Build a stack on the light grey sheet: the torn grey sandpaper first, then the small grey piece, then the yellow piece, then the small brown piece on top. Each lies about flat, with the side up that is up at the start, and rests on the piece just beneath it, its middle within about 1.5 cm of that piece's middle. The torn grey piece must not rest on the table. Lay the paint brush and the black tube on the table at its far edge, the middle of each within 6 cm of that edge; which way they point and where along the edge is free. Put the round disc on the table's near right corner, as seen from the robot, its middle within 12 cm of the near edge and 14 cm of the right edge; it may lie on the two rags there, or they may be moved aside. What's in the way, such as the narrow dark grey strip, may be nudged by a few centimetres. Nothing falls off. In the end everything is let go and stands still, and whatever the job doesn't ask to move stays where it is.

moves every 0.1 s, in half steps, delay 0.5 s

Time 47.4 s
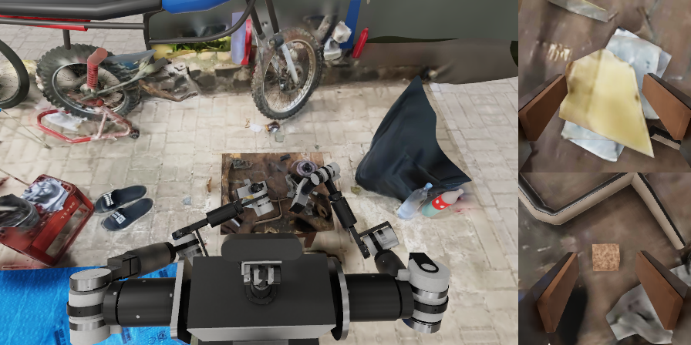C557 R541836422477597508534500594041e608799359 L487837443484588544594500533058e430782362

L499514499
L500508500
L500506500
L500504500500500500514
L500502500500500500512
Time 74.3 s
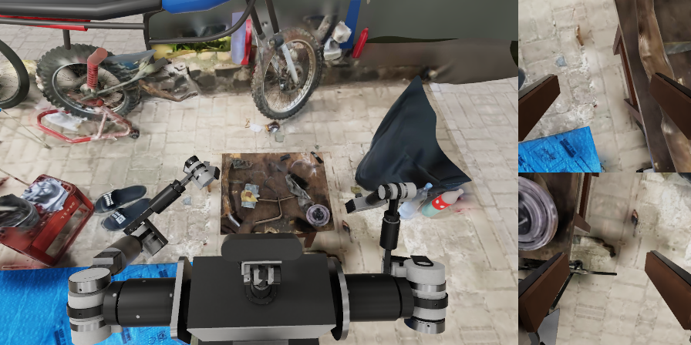C557 R608817407494597524597500522056e629808339 L441820454507593537598500481070e382784371

hold
hold
hold
hold
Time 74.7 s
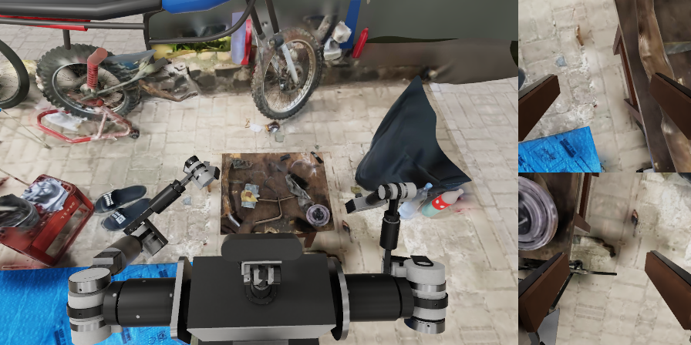C557 R608817407494597524597500523056e629808339 L441820454507593537598500481070e382784371

hold
hold
hold
hold
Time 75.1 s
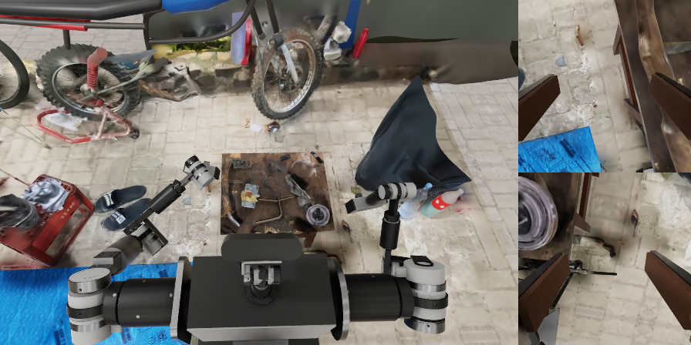C557 R608817407494597524597500523056e629808339 L441820454507593537598500481070e382784371

done
